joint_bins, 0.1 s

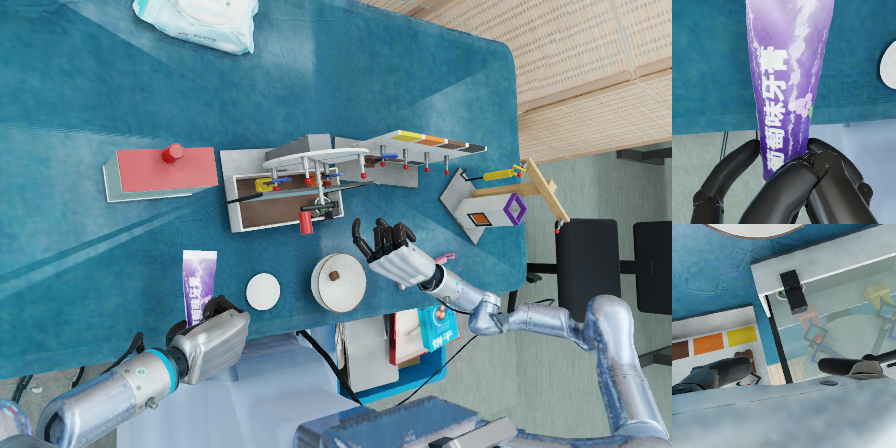R joints 43 -98 8 -75 -115 62 -65, 375 -21 139, 69 19 -70, 0 96 27, 55, tips -11 90 124, -25 133 144, -25 80 84, -39 82 69, -57 80 61. L joints -37 -60 19 -69 139 84 18, 232 288 120, -12 -4 -99, -5 -100 5, 33, tips 27 92 117, 56 118 140, 46 80 85, 53 84 62, 67 80 48. Camera 347 493 797, 4 -56 -83, -4 -83 55

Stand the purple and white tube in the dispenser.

127 128 128 128 129 132 137 150 128 128 128 128 128 128 128 128 128 128 128 128 128 128 128 124 134 127 119 124 127 122 0 128 128 128 128 128 128 128 128 128 128 128 128 128 128 128
